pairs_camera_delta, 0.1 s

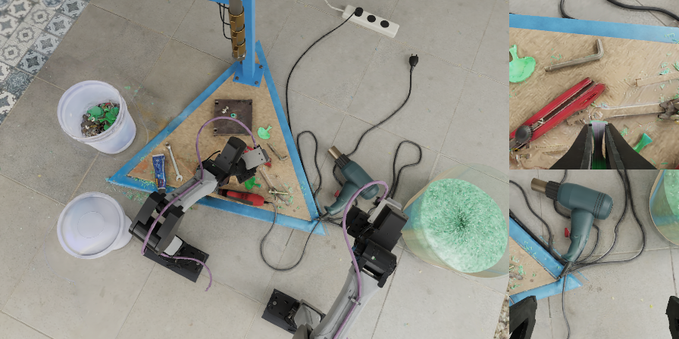R 313 145 982, 25 -17 95, 85 51 -13, 89. L 3 -20 1238, 58 -9 81, 41 89 -19, 8. Camera 1291, 0 -26 -97

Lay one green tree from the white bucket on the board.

R: position x=+0 y=+0 z=+0 rotation rx=+0.0 ry=+0.0 rz=-0.1 grip=+1 | L: position x=+41 y=+1 z=+3 rotation rx=+1.6 ry=+2.2 rz=+3.8 grip=-8
